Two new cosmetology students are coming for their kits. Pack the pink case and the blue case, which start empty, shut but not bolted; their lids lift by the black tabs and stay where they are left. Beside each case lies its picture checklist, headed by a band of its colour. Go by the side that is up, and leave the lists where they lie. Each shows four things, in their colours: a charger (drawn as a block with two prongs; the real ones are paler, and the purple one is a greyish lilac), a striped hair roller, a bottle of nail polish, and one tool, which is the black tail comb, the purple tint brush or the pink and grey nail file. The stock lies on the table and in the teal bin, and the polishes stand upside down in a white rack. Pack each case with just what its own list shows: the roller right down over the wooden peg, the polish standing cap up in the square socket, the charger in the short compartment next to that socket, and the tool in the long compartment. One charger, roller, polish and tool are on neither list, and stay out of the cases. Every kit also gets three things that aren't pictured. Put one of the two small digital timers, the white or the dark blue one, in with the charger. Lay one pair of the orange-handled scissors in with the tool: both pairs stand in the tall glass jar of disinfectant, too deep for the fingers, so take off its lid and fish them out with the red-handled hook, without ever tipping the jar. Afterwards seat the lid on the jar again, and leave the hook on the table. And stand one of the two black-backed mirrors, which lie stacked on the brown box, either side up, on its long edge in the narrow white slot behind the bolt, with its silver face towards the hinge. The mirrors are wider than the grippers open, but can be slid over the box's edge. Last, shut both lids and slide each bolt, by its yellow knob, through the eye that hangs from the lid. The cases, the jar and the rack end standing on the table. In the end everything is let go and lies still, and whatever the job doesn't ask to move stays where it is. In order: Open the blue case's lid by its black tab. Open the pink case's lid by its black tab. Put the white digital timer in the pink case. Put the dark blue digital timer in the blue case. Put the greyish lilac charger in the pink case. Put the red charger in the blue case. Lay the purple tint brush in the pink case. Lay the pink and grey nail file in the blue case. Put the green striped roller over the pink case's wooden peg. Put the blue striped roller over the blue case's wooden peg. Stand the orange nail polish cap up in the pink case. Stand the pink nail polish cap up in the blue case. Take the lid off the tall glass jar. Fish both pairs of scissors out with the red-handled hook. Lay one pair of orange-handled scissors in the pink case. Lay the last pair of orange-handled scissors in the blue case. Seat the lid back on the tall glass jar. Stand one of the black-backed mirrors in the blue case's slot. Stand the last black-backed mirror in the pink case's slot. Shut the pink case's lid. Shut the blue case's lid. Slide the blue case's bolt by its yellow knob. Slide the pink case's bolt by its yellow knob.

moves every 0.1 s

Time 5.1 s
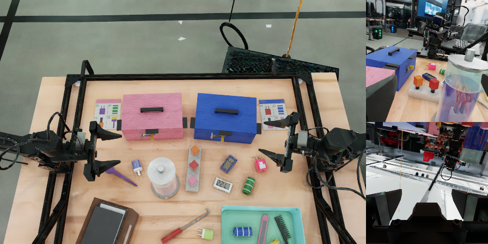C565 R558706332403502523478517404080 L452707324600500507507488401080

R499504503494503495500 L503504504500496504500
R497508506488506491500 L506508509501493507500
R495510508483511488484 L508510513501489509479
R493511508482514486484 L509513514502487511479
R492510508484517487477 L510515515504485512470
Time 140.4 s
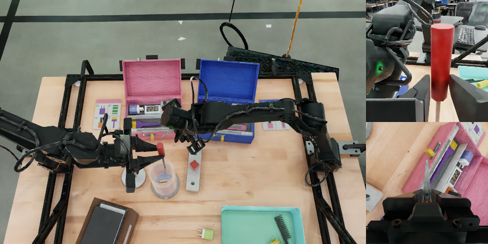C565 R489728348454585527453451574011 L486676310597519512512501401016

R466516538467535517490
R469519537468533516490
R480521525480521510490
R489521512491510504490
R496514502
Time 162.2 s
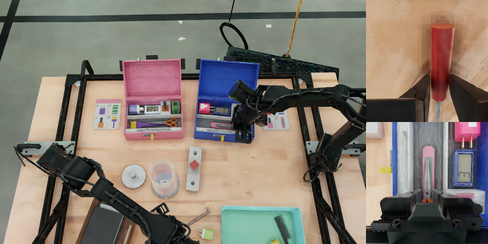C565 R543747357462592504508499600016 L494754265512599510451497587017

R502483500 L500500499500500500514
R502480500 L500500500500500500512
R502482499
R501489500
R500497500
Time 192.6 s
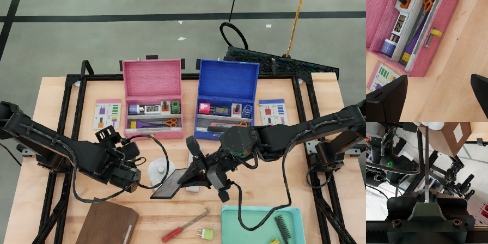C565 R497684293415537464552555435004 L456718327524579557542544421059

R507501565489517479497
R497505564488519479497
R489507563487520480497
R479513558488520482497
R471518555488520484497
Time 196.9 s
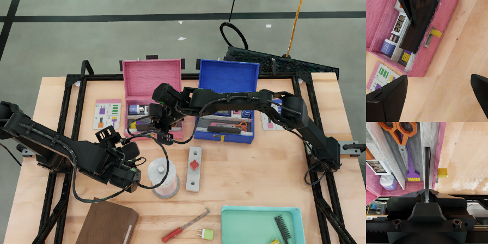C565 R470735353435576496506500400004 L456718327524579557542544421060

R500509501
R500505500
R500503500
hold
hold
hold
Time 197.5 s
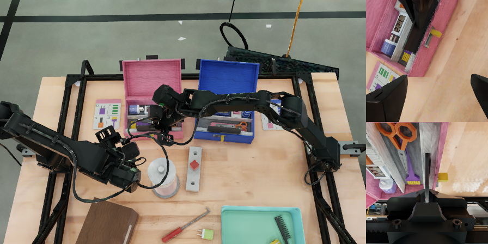C565 R470737353435576496506500400004 L456718327524579557542544421060

R500500500500499500514
R500500500500500500508
R500500499500500500505
hold
hold
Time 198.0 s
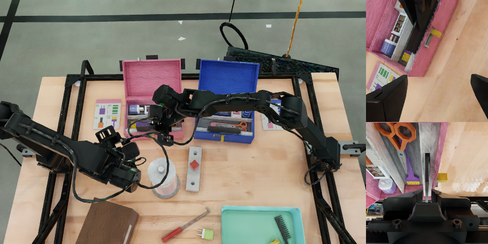C565 R470737353435576496506500400012 L456718327524579557542544421060

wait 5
R502491501 L496504510497497499500
R504481501 L493508518493495498500
R511472504 L486515531487492497492
R515468505499500500500 L482518540483490496492
R532475515496502500500 L481520540482491495486
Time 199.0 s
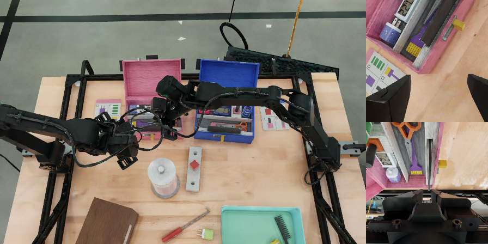C565 R475726355435576496505499400012 L450724341522588543554526420051

R546480524494503501500 L481519535483494495490
R556489529494505502500 L483516530485498493486
R559493527494505503500 L484513527486500492491
R560499522494504504500 L488510526489501489488
R560501519493504505500 L491507526490502487492
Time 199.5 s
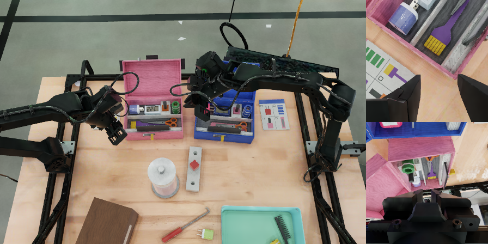C565 R503721368431572493497487401012 L442732356534592521559497419032

R562504517494505507500 L494504529494504484487
R562505514495505508500 L496500533497504482491
R562505513496504511500 L498496541502505479487
R563504513497504513500 L498493549506504476491
R562500516501505516500 L496492558513503475489
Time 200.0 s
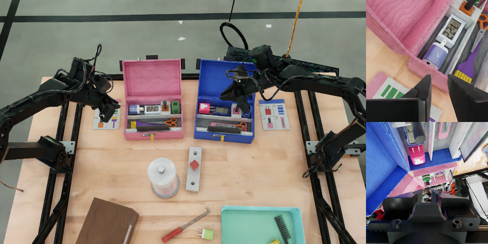C565 R534722376418558494492479403012 L440731376566573519549478416012

R561495518505506519500 L494493562516503476494
R558492524511506520495 L490496561518503479491
R557491528515507519495 L488499557519502481495
R554498534517509515500 L487505548519502485500
R552505537516511511500 L488508541518503487500
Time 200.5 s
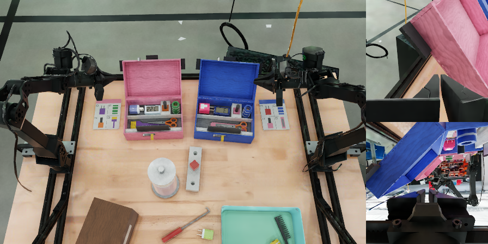C565 R563719391405529516482496402004 L435731404586538534540490409000

R545520537510514505496 L493513533516503490500
R540532538506516501500 L499515529515503491500
R524539535501514499500 L506513519509502495500
R512541533498513498500 L511509512505502498500
R498528523498508499500 L508504506
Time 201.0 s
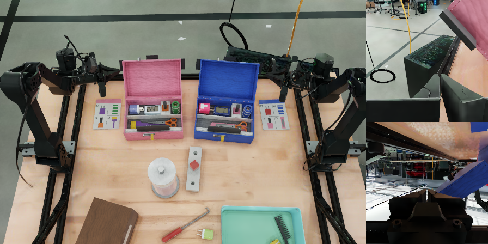C565 R576735407412526539460501408000 L436737414590523536536502407000

R491515515499504499500 L503501502
R492505506
R497502502
hold
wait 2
R494501503 L507502503
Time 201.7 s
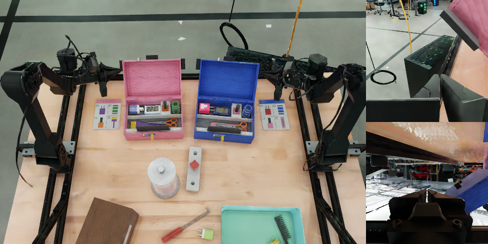C565 R574738410413527541458501409000 L437737415590523536536503407000

R487503506 L513503506499500499500
R485502507 L515501507
R487500506 L513499506
R494492503 L508491503
R498485501499500499500 L502484500
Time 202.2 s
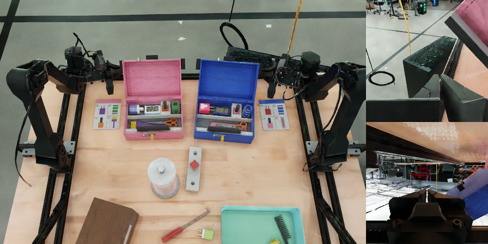C565 R569738412413527540458501409000 L442737417591523536536502407000

R500475496499499498500 L499473496499501502500
R500468493498499497500 L499466493499501504500
R499464487498499495500 L500462485499501506500
R498462481497499494500 L501460480498501507500
R497464474497498493500 L501462474498501507500
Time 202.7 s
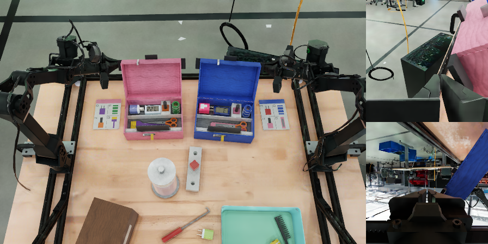C565 R568720407415536538460500408000 L442720411589532533535501406000

R497467469496498492500 L500465469497502508500
R496472465496499492500 L501472464497502509500
R496476462496499491500 L500476461497501509500
R495483459496499490500 L501483458497501509500
R496488456495499490500 L501487457497502510500
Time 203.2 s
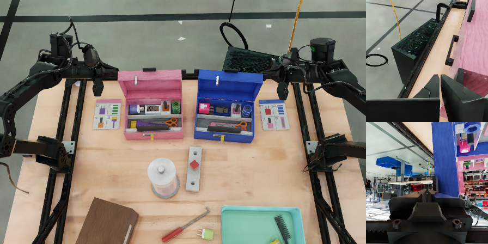C565 R566708388421551532463501407000 L442707392583547529532501405000

R496496455495499489500 L501494455497502511500
R496501454494499488500 L500500454496501512500
R496508455494499487500 L501507454496501513500
R496513456494499487500 L501512456495501513500
R496519459494499486500 L501519459495501514500
